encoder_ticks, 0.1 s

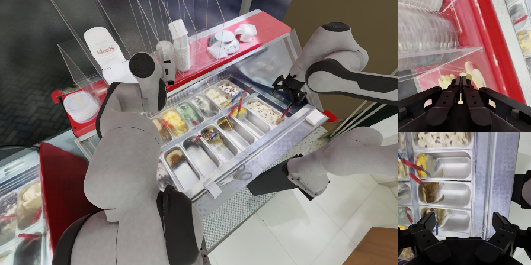R joints -1 -40 1 -153 0 112 44, 331 -385 309, -1 0 -100, -100 -2 1, 85. L joints -14 24 -11 -94 12 157 38, 745 63 352, 60 -24 -76, -69 33 -64, 1. Camera 172 211 888, 37 -25 -90, -57 -82 0
2041,1591,2054,312,2051,3321,2547,85,1892,2322,1925,981,2183,3838,2482,1

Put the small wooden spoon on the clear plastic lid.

2041,1591,2054,312,2051,3321,2547,85,1958,2312,1856,957,2118,3843,2612,1
